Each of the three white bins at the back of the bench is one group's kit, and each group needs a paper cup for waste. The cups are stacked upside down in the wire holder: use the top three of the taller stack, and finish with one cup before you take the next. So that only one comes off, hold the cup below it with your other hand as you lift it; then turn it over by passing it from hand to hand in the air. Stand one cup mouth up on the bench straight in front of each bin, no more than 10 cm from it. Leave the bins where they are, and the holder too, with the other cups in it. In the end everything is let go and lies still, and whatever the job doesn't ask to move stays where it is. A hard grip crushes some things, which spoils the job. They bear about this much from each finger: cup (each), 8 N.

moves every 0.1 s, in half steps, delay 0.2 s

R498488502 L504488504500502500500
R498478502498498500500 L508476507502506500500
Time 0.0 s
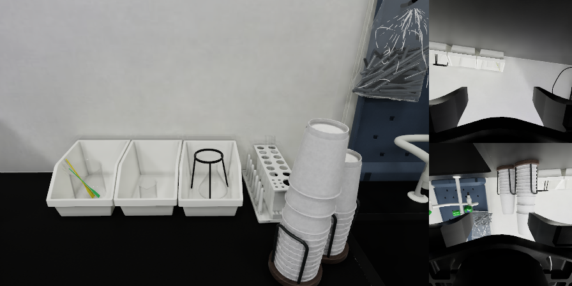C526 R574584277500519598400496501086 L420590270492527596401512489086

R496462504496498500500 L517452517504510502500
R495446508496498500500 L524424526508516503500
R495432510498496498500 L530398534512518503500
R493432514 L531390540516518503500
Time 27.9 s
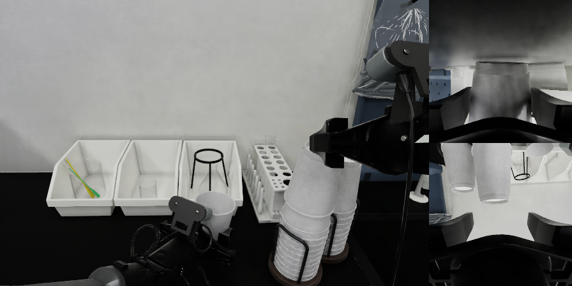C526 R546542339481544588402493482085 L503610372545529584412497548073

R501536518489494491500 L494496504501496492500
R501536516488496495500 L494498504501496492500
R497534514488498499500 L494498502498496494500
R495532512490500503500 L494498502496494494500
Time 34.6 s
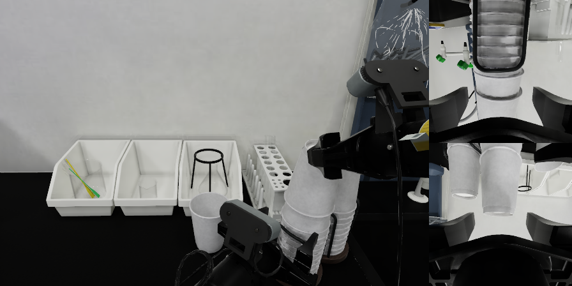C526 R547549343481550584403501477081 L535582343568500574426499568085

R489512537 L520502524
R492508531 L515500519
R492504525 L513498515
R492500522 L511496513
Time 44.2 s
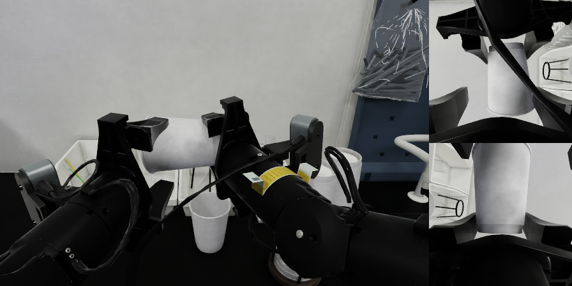C526 R501545347458505591488401500066 L486542331534497594502600502085

R499496482503502514500 L524524506495506508500
R499492484504500506500 L522524506497506508500
R497490488 L518522505498504506500
R497488488506498496500 L510516503
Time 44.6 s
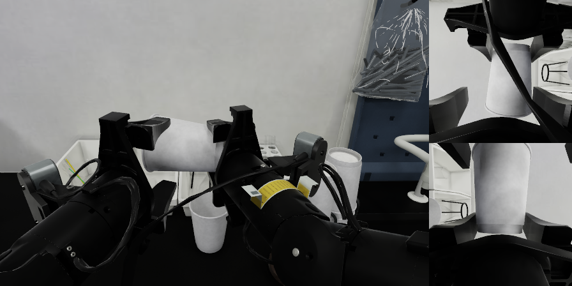C526 R501547346461503592499400503066 L487543331535498594502600501085

R497488488506498496500 L504508502
R497488488506498496500
R495488488508498497500
R497488490506498496500
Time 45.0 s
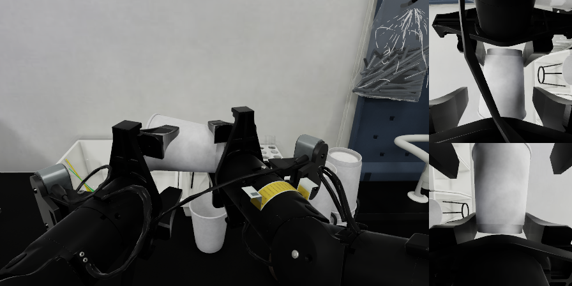C526 R501548346461503592501400504066 L489545331537500593500600500085

R496488494506498496500
R498492496
hold
hold
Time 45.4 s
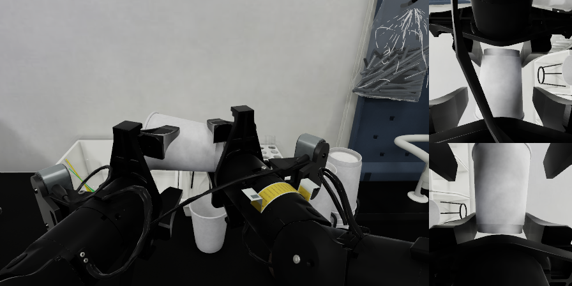C526 R501546345461501592500400502066 L489545331537500593500600500085

hold
hold
L503498512
L508498523
L512496533
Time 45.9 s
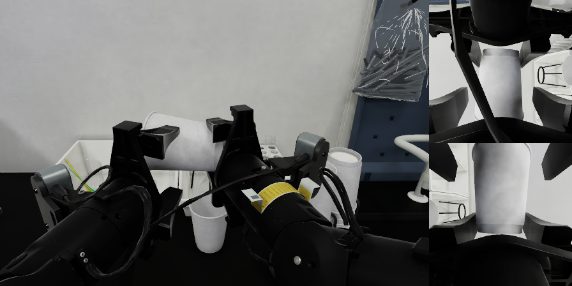C526 R501546344460501592499400501066 L489545331537500593500600500085

L511498537
L509498537
L508498533
L504498526
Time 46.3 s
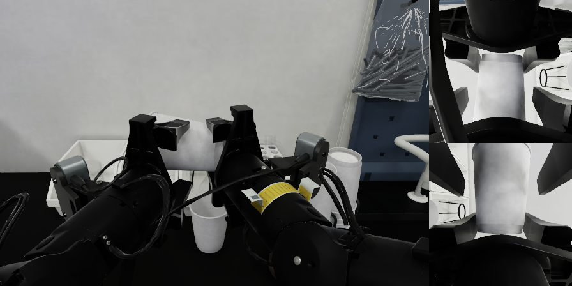C526 R501546344460501592499400501066 L492545336537499593500600500085

L503496520
L501494518
L501492516
L499492514
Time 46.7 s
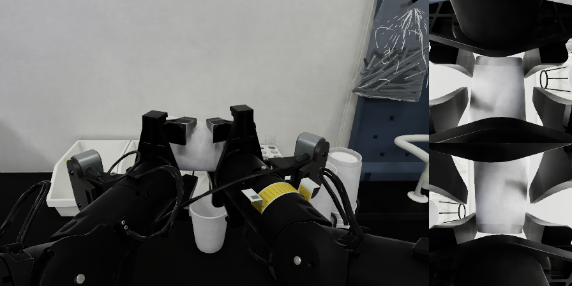C526 R501546344460501592499400501066 L494546340537500593500600500085

L499492512
L499492512
L499490512
L495490508
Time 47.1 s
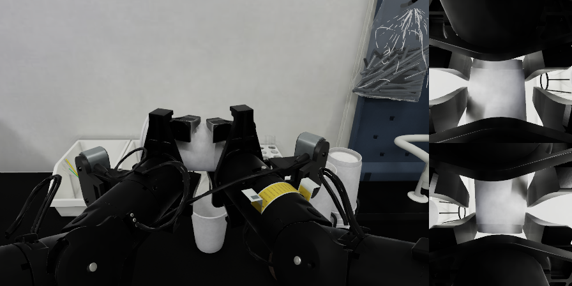C526 R501546344460501592499400501066 L495546343537500593500600500085

L494490504
L494488502
L494488502
L492488499
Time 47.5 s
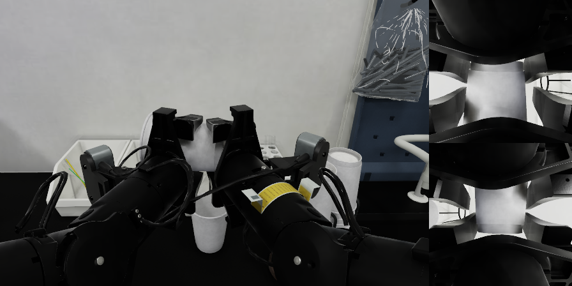C526 R501546344460501592499400501066 L495546344537501593500600499085

L494490500
L494492498
L496492498
L498492498
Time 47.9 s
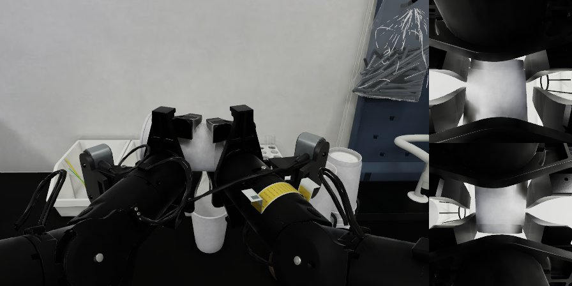C526 R501546344460501592499400501066 L495546345537501593500600499085

L498492498
L498494498
L498496498
hold
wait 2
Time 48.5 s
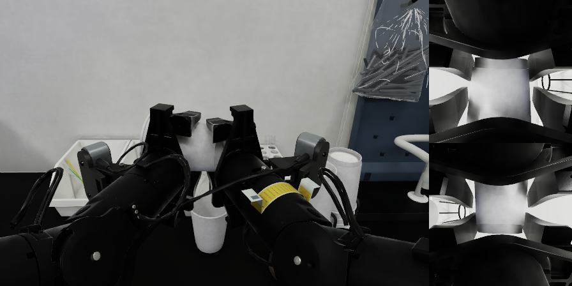C526 R501546344460501592499400501066 L495545344537500593500600500085

hold
L500502500500500500495
L500502500500500500495
L500502500500500500495
L500502500500500500495
L500500500500500500495
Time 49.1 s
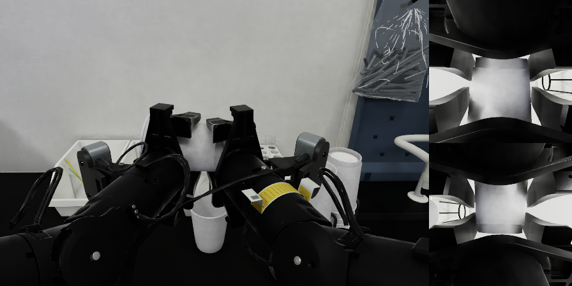C526 R501546344460501592499400501066 L495545344537500593500600500080

L500500500500500500495
L500500500500500500495
hold
hold
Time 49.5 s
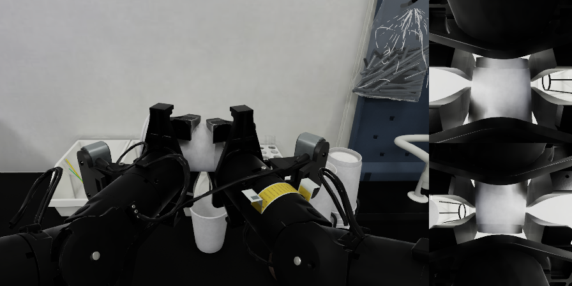C526 R501546344460501592499400501066 L495545344537500593500600500074

hold
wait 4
R500500500500500500519
R500500500500500500519
R500500500500500500510
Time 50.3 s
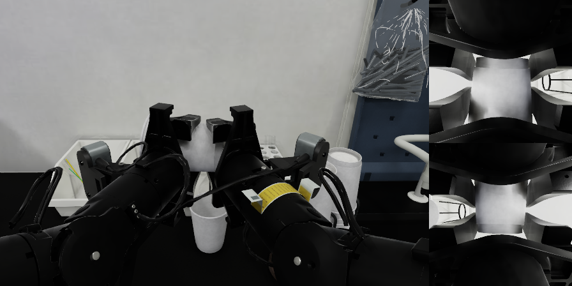C526 R501546344460501592499400501071 L495545344537500593500600500073

hold
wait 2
R505500488
R510500477
R519504455 L498506504500498502500
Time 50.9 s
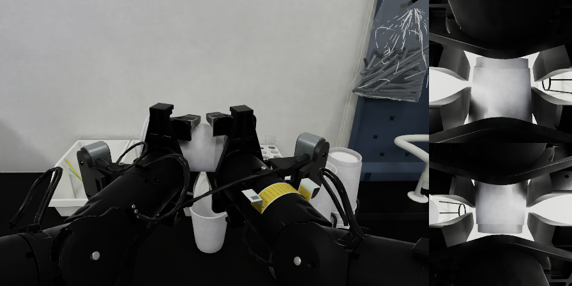C526 R501546344460501592499400501084 L495545344537500593500600500073

R527506438 L495512508502498504500
R541510435494500496500 L485530519503496514500
R551512440491502491500 L474550530504492524500
R563516462486500477500 L467564538507490537500
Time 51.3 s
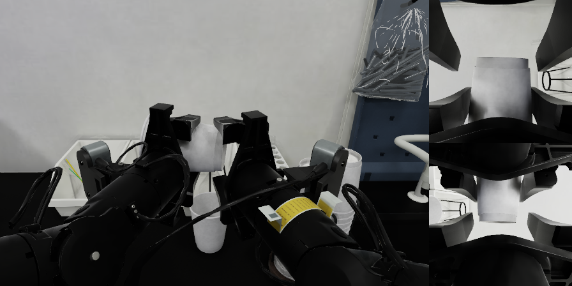C526 R504545336460500592499400500084 L494545345537500593499600500073

R567526483481496464500 L467568540509490545500
R566536501479492454500 L465564540511492547500
R560544508480492448500 L465560538512494549500
R549546514484490445500 L465560538512494549500
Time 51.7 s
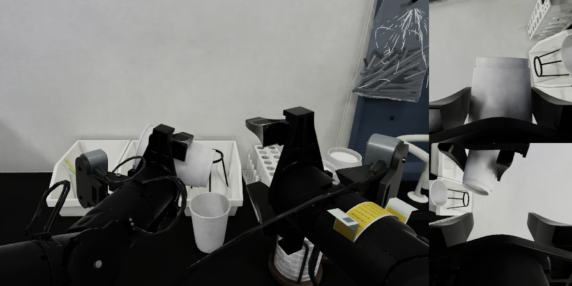C526 R516542330460508591489401503084 L489556350533505594479598502073

R543540517488490445500 L465558536512494551500
R541536521492492449500 L463558535512496551500
R538536523494494449500 L463558537512496549500
R538536525494494449500 L461558537512498549500
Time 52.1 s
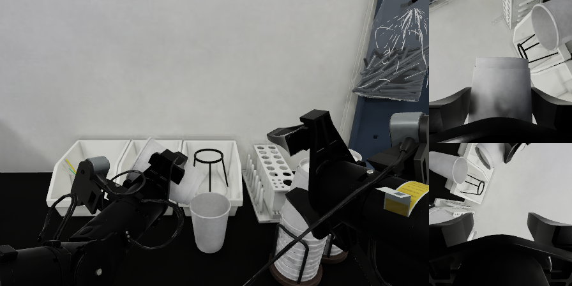C526 R525547331460524589460409507084 L484567356530510595453588506073

R538538529494494449500 L461558537512498549500
R538540533494496451500 L459556537512500549500
R536546535494496451500 L459552537512500549500
R534546533494494451500 L457548539513500547500
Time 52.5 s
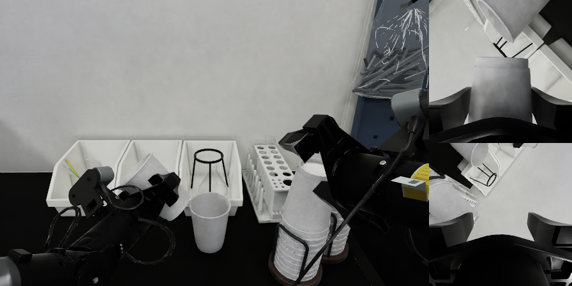C526 R532548334465533587435424503084 L477579361528515595430571510073

R534544531496494452500 L457542539513502547500
R532540528495492454500 L457538539513502545500
R528538526497492456500 L457536537513502543500
R524536524497490458500 L461532533513502541500
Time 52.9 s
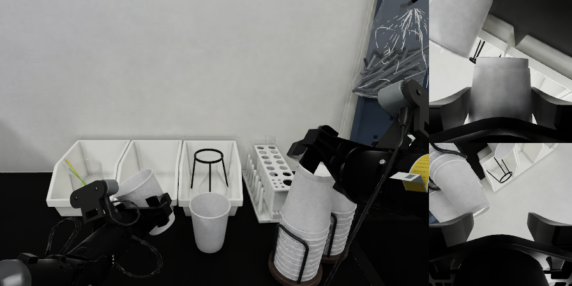C526 R538551337471541587416445498084 L470592366526521594413548514073

R520534522497490460500 L468526530513504539500
R519532519497490462500 L474516524513504535500
R517532517497490464500 L481510519514504533500
R515530515496490466500 L487502515516502529500
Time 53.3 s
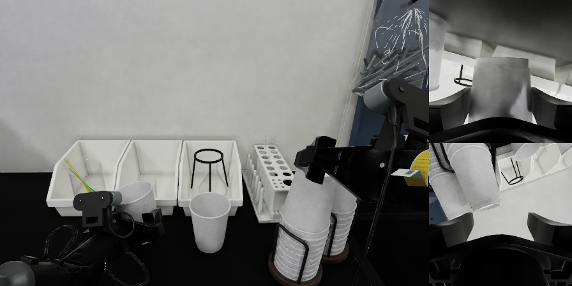C526 R542552340476544586406468490084 L464602371525526593405524519073

R513530515496488466500 L491498511516502529500
R513530515496490468500 L493494512515502521500
R513530515496490470500 L493490512513500513500
R511528513495496482500 L493488510512498503500
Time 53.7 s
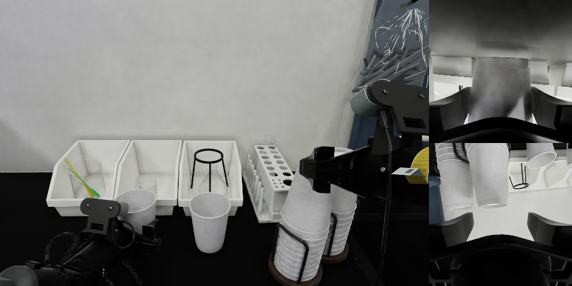C526 R545553341479546586402490481084 L463608371524527593403504524073

R509528513493498491500 L495486510512496499500
R505526510492502499500 L495488508508496497500
R501526510492502503500 L493492508506496496500
R499526510490504505500 L491498507504496494500
